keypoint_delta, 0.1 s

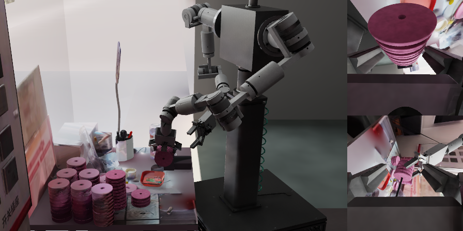R 83 806 1846, -58 31 -75, -19 -95 -24, 72. L -42 831 1789, -4 74 67, -99 -12 7, 74. Camera 1020, 0 34 94, 100 0 0

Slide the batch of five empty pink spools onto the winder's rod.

R497503504500504501498495499 L501499513506500500493499501
